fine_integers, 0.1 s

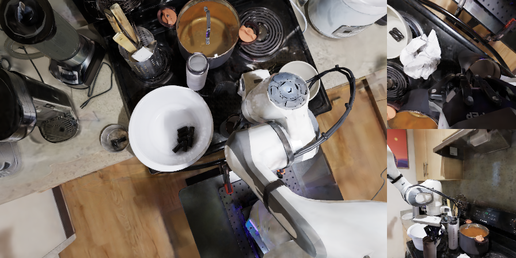R 373 -15 173, -2 2 -100, -54 84 3, 7. Camera 351 167 916, 6 -3 -100, -37 -93 0
37322,-1520,17345,8811,-30029,-382,748

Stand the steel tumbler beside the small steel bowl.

37146,-1606,20159,8927,-29987,-394,44
